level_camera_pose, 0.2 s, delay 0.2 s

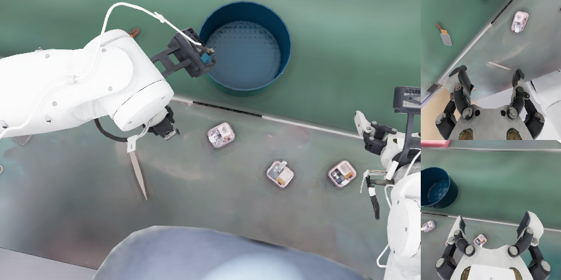R 308 849 214, 5 59 80, 100 2 -8, 120. L -93 828 217, 4 99 11, 62 7 -78, 91. Camera 983, 0 98 20, 100 0 0
R577712304505559580600502492120 L477707304504599511562507422091

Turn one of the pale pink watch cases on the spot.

L491708304484599496552504415079
